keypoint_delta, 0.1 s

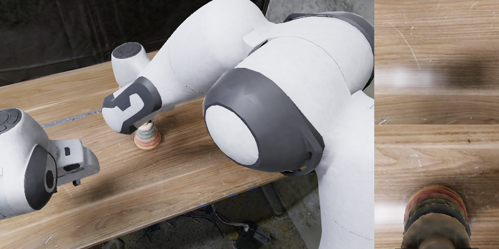R -137 678 487, 0 100 1, 94 -1 35, 26. L -312 635 256, 0 100 1, 93 0 36, 44. Camera 796, 0 82 57, 100 0 0

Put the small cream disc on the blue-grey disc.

R499499501471501488528500510 L500500500504500501496500498
